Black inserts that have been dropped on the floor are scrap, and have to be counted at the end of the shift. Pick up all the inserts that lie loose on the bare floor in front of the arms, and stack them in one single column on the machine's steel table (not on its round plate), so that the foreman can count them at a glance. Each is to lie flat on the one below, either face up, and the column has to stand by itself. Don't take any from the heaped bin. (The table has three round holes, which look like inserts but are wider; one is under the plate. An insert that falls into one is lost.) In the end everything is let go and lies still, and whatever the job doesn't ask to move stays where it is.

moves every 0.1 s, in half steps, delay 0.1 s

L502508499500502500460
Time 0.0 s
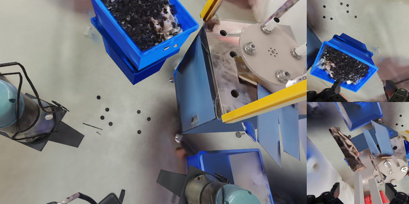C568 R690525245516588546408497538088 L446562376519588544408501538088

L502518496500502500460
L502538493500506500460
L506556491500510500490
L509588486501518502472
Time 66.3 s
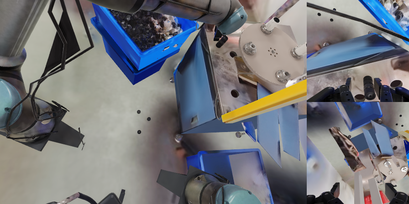C568 R690525245516588546408497538087 L596640379533594492521501598048

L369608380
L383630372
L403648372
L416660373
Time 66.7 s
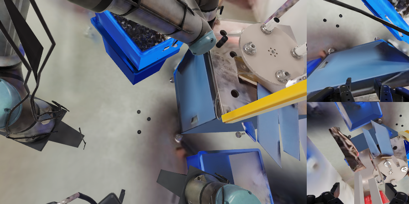C568 R690525245516588546408497538087 L582652366533594492521501598048

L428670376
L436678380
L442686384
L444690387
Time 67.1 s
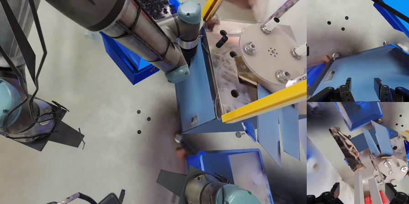C568 R690525245516588546408497538087 L573675349533594493521500598048

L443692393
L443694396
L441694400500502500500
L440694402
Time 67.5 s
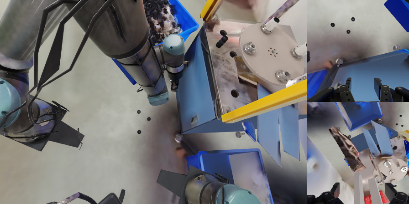C568 R690525245516588546408497538087 L566698337533594493521500598048

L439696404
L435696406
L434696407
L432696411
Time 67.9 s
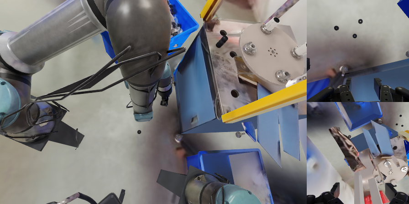C568 R690525245516588546408497538087 L560719326533594492522500598048

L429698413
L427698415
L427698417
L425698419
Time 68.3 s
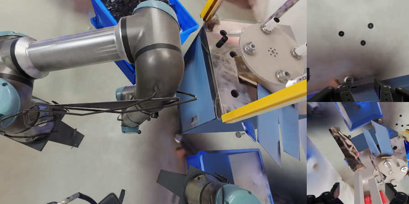C568 R690525245516588546408497538087 L551746314533594492522500598048

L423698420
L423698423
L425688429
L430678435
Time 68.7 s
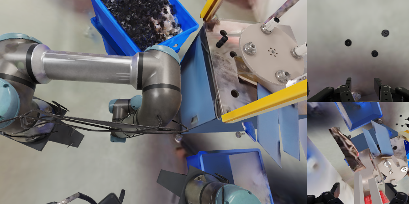C568 R690525245516588546408497538087 L542770305533594492522500598048

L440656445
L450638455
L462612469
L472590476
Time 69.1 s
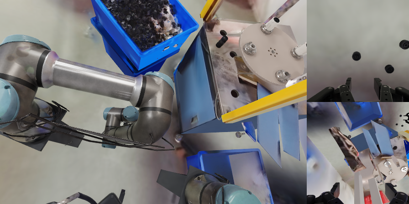C568 R690525245516588546408497538087 L535788298533594492522500598048

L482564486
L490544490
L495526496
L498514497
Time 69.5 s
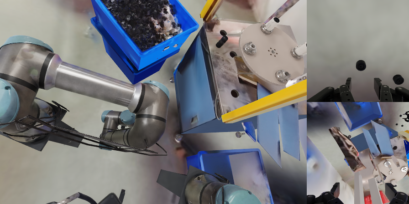C568 R690525245516588546408497538087 L533796297533594492522500598048

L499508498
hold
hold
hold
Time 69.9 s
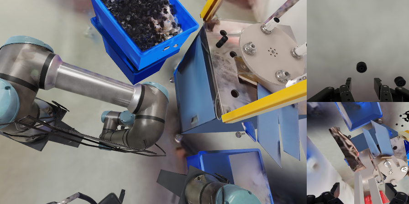C568 R690525245516588546408497538087 L533797296533594492522500598048

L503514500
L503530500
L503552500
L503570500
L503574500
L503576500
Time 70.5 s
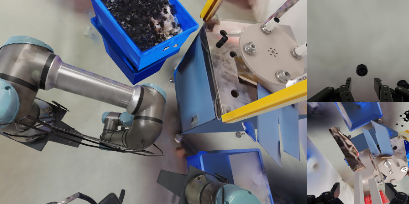C568 R690525245516588546408497538087 L533803296533594492522500598048

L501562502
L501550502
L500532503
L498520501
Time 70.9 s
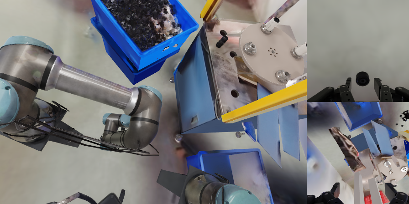C568 R690525245516588546408497538087 L533810296533594492522500598048

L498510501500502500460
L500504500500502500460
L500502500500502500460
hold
